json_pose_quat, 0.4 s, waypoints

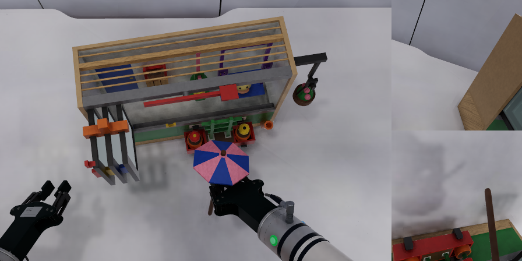R 291 -33 146, 59 51 -63, -41 86 32, 8. L 282 239 141, 81 -31 -50, -9 -90 42, 28. Camera 156 4 868, 30 0 -96, -1 -100 0
{"right": {"position": [0.291, -0.033, 0.146], "rotation": [0.363, -0.133, 0.892, 0.233], "gripper": 0.008}, "left": {"position": [0.282, 0.239, 0.141], "rotation": [0.211, 0.864, 0.060, 0.454], "gripper": 0.028}}

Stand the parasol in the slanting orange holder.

{"right": {"position": [0.325, -0.094, 0.174], "rotation": [0.557, -0.156, 0.797, 0.176], "gripper": 0.000}, "left": {"position": [0.282, 0.238, 0.141], "gripper": 0.029}}
